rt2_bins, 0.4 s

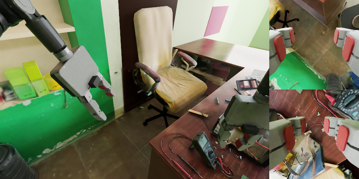R 396 -422 77, 1 -4 -100, 24 97 -4, 53. L 501 125 216, 18 -33 -93, -93 24 -27, 106. Base. Camera 73 2 607, 82 0 -58, 0 -100 0

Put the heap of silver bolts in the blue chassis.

0 127 130 125 130 128 110 131 128 128 128 128 128 128 0 128 128 128
